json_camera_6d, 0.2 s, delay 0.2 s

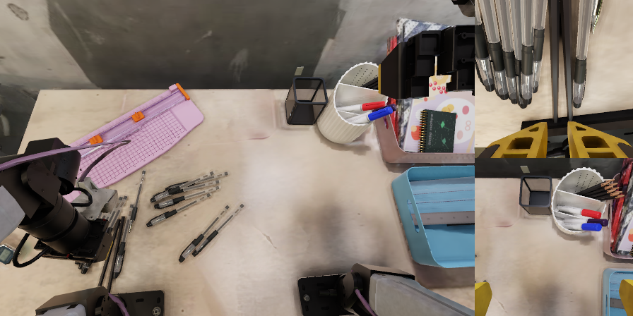R 245 -102 323, -9 -8 99, 99 -6 8, 94. L -267 174 462, -4 61 79, 100 9 -2, 15. Camera 571, 3 -39 -92
{"right": {"position": [0.245, -0.102, 0.323], "rotation": [-0.049, -0.995, -0.087, 0.995, -0.056, 0.084], "gripper": 0.094}, "left": {"position": [-0.267, 0.174, 0.462], "rotation": [0.081, -0.787, 0.612, 0.996, 0.089, -0.016], "gripper": 0.015}}

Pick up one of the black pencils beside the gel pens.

{"right": {"position": [0.245, -0.102, 0.323], "rotation": [-0.049, -0.995, -0.086, 0.995, -0.056, 0.084], "gripper": 0.094}, "left": {"position": [-0.269, 0.200, 0.476], "rotation": [0.095, -0.773, 0.627, 0.994, 0.109, -0.017], "gripper": 0.014}}
